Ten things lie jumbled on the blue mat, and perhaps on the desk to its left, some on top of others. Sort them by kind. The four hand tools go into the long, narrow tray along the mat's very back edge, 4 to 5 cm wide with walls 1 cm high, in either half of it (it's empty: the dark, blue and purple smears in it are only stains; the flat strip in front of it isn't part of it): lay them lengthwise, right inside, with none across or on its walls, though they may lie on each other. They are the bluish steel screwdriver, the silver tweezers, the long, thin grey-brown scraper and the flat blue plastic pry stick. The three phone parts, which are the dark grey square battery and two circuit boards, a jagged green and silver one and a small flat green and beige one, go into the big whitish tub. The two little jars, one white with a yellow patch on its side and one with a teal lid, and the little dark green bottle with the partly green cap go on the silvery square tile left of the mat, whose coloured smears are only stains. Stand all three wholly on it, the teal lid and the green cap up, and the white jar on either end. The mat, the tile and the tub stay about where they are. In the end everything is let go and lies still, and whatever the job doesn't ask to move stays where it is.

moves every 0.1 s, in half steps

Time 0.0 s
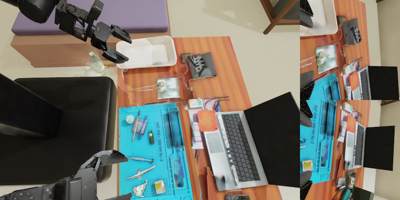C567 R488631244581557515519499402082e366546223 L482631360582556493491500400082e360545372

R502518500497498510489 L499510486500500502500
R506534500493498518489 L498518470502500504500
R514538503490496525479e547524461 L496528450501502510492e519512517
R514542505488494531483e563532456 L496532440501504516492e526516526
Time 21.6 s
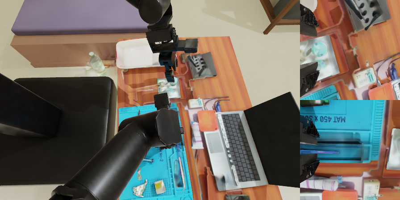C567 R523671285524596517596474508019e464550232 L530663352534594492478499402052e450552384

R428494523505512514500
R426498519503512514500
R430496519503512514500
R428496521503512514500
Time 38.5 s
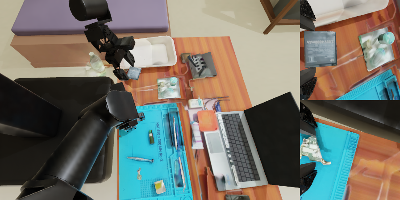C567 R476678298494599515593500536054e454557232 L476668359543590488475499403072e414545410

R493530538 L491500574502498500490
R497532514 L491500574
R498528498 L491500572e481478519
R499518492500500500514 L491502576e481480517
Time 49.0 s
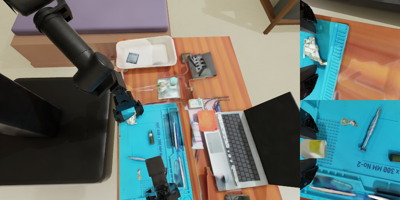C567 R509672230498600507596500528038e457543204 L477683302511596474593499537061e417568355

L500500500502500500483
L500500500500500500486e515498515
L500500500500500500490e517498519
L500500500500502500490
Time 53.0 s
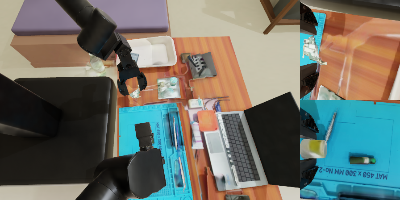C567 R497672256499600506598500518038e454549210 L482667331511596473594500535056e415562386

R465504568502506500490 L511500575e480488527
R465504564502506500490 L510502579
R463504564500508502490 L512502581
R465504564500508502490 L513500577
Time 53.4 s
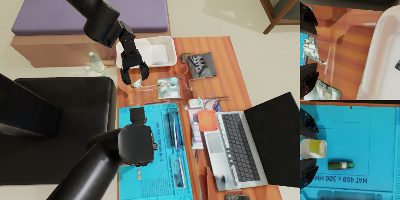C567 R491673269499600506599500513038e453553217 L484667346511596473594500534056e413559392

R467504566502506500490e481528539 L511500577500500500490
R465506562502508500490e477526538 L511502577e488488521
R462508561500508502490 L510502579500500500490e489490515
R465506564500508502490 L510502579
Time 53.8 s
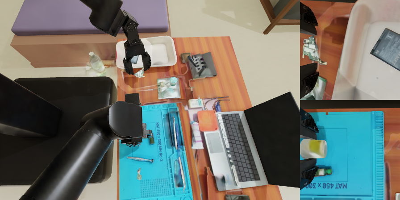C567 R485674282500600507600500508038e450558225 L486667360510595472594500534056e412557397

R468510560500508500490 L510500579500500500490
R466516556500508500490 L513500577
R471526542 L517500577e503494508
R478532528 L516502579500500498490e504498504
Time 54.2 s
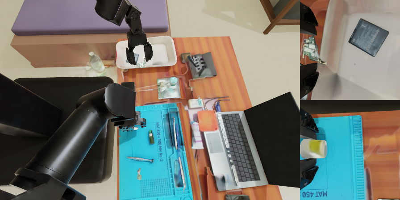C567 R480677293500600508600499504038e447561235 L488667375510595471595500533056e413554400

R489532507 L515508577
R492528497 L509512577
R496516494498500502514 L513518567500500500490
R496508494500500502512 L512526553
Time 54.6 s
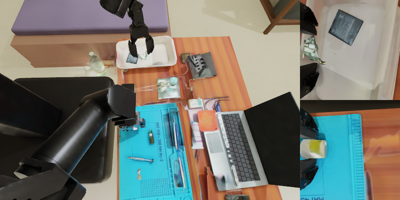C567 R479681294500600507600500504042e446562239 L490671388510595471595499532056e417554401

R498502500500500500509 L509526537e532512478
R498502496 L507526517e528514474
R498502498 L507524509
L506522506
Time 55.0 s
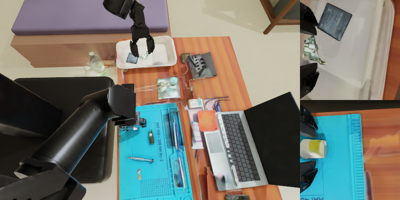C567 R479681294500600507600500504048e446562239 L491676392510595471595500533056e423555397

L504518504
L502516504
L502508502
L502508500
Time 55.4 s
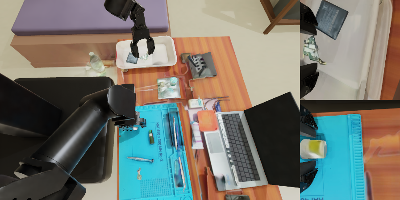C567 R479681294500600507600500504048e446562239 L491678393510595471594500533056e426556395

L502512498
L500516498
L500510498
L500504498500502500514
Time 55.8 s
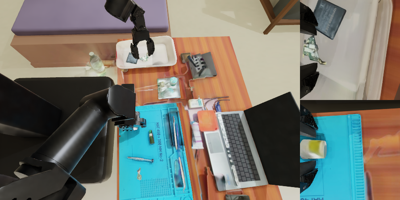C567 R479681294500600507600500504048e446562239 L491681393510595471595500533057e429556394

L502502498500502500512
L502502500500500500509
hold
hold
